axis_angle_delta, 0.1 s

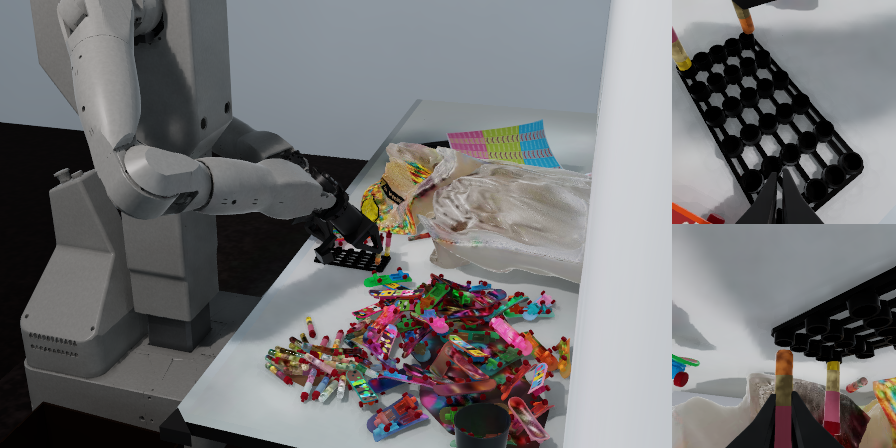R 522 -33 58, 50 42 -76, -66 75 -2, 9. L 397 26 26, 63 -47 -62, -60 -80 0, 4. Camera 975 -1714 903, -28 87 -41, 95 31 0

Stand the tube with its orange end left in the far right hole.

right position: 0.0 0.1 -0.8; rotation: 0.27 0.82 0.50 0.4; gripper: 0.2
left gripper: 0.3
